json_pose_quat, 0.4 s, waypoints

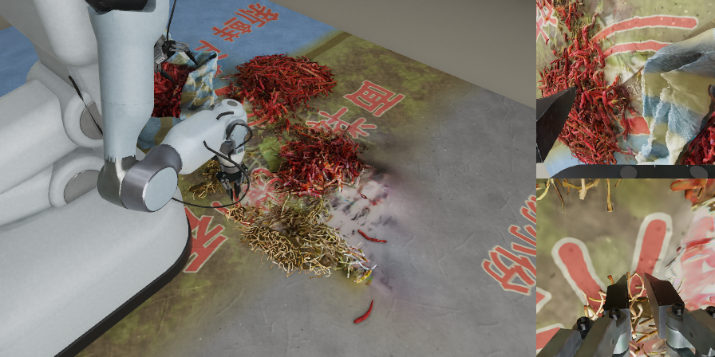R 211 -180 23, 0 0 -100, 97 -26 0, 15. L 379 218 202, 39 -43 -81, -65 49 -58, 101. Camera -344 -845 990, 51 48 -72, 69 -73 0
{"right": {"position": [0.211, -0.180, 0.023], "rotation": [0.001, 0.793, 0.610, -0.001], "gripper": 0.015}, "left": {"position": [0.379, 0.218, 0.202], "rotation": [0.088, -0.408, 0.860, -0.293], "gripper": 0.101}}

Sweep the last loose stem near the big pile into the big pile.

{"right": {"position": [0.205, -0.184, 0.016], "rotation": [0.001, 0.790, 0.613, -0.001]}, "left": {"rotation": [0.089, -0.409, 0.860, -0.293]}}
